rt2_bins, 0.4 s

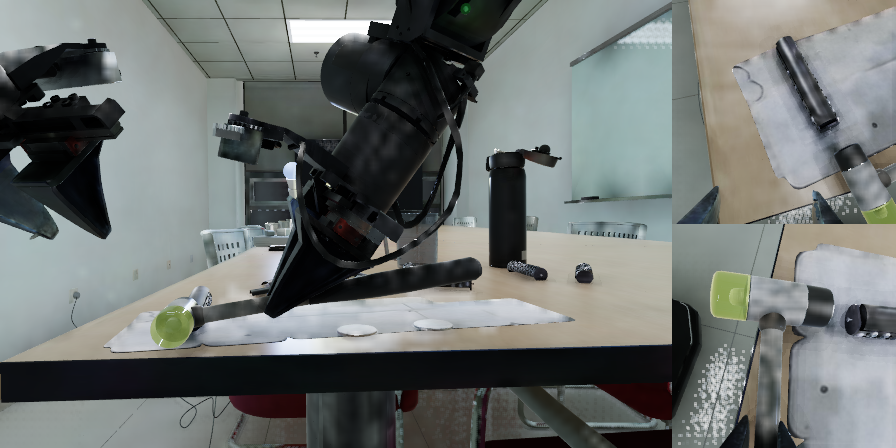R 269 32 42, -1 59 -81, 96 24 16, 11. L 252 182 93, 69 -16 -70, -22 -97 1, 42. Camera -46 -13 97, 100 2 -2, 2 -100 -1

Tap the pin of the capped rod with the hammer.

0 130 123 139 128 128 128 255 128 128 128 128 128 129 136
